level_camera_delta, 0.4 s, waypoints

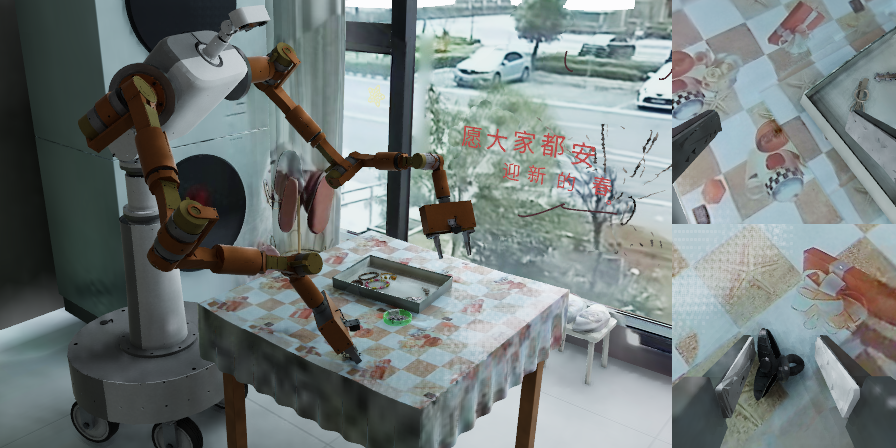R 45 865 1460, 53 84 8, 16 -1 -99, 38. L 352 786 1903, 17 85 -50, -95 0 -32, 84. Camera 881, 0 34 94, 100 0 0

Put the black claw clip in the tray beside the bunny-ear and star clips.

R500500501501500501490 L500500500500501499499
